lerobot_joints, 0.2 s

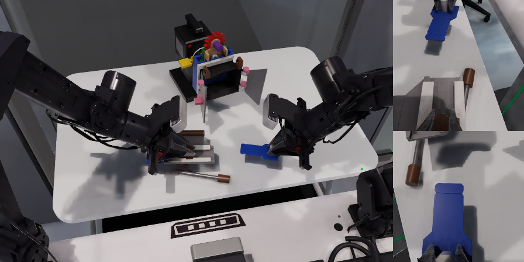R joints 11 63 22 -26 -33 -54, 185 -175 66, 20 58 -79, 94 -33 -1, 15. L joints -32 97 39 4 47 52, 211 4 74, -13 -83 -54, -99 16 -1, 15. Camera -271 78 698, 64 -12 -76, -19 -98 0
{"right_j1.pos": 11.1, "right_j2.pos": 62.7, "right_j3.pos": 22.1, "right_j4.pos": -25.7, "right_j5.pos": -32.8, "right_j6.pos": -54.0, "right_grip.pos": 17, "left_j1.pos": -32.4, "left_j2.pos": 97.0, "left_j3.pos": 38.8, "left_j4.pos": 3.7, "left_j5.pos": 47.1, "left_j6.pos": 51.9, "left_grip.pos": 17}

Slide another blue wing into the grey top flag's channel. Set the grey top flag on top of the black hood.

{"right_j1.pos": 15.4, "right_j2.pos": 62.8, "right_j3.pos": 22.5, "right_j4.pos": -23.4, "right_j5.pos": -33.0, "right_j6.pos": -51.6, "right_grip.pos": 0, "left_j1.pos": -33.8, "left_j2.pos": 99.1, "left_j3.pos": 42.3, "left_j4.pos": -0.6, "left_j5.pos": 49.1, "left_j6.pos": 54.7, "left_grip.pos": 0}
